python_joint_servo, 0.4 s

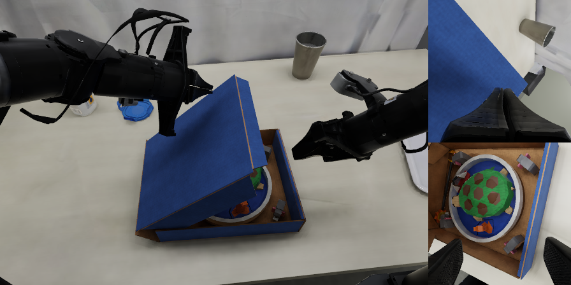R joints 10 68 -34 38 45 -20, 215 -156 170, 24 52 -82, 18 -85 -49, 72. L joints -29 85 -52 -70 22 -28, 319 29 243, 47 -66 -59, 61 -24 76, 0. Camera -49 37 548, 63 -4 -78, -9 -100 -2
right.servo_j([0.177, 1.182, -0.598, 0.672, 0.791, -0.344])
right.gripper.move(0.072)
left.servo_j([-0.502, 1.478, -0.905, -1.215, 0.385, -0.497])
left.gripper.move(0.000)

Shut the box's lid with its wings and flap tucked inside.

right.servo_j([0.105, 1.280, -0.683, 0.605, 0.870, -0.177])
right.gripper.move(0.078)
left.servo_j([-0.360, 1.356, -0.873, -1.013, 0.502, -0.477])
